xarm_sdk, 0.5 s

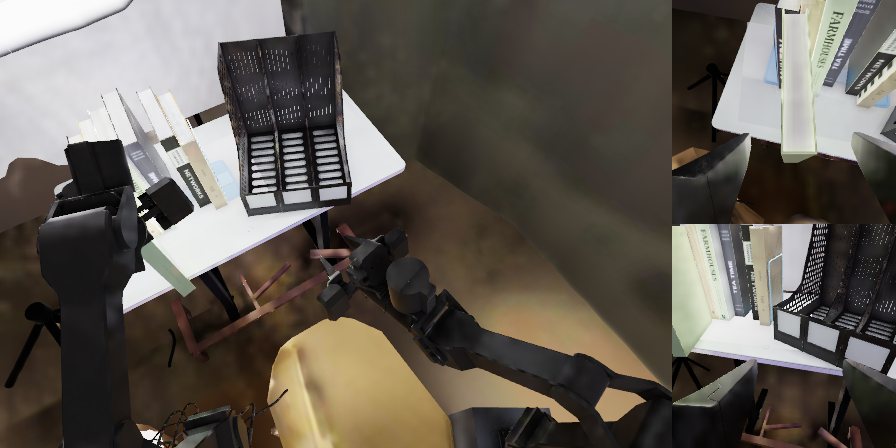R 307 65 163, 70 67 -25, 69 -72 -1, 57. L 287 382 272, 44 44 -78, 70 -71 -1, 66. Camera 1 49 798, 49 3 -87, 1 -100 -2
right.set_servo_cartesian([306.5, 65.4, 162.8, -178.2, -75.7, 42.0])
right.set_gripper_position(559)
left.set_servo_cartesian([287.2, 381.8, 271.8, -179.6, -38.6, 44.1])
left.set_gripper_position(655)

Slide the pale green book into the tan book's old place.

right.set_servo_cartesian([306.6, 65.4, 162.9, -178.1, -75.7, 41.9])
right.set_gripper_position(555)
left.set_servo_cartesian([292.0, 384.2, 236.3, -179.6, -38.7, 44.4])
left.set_gripper_position(579)
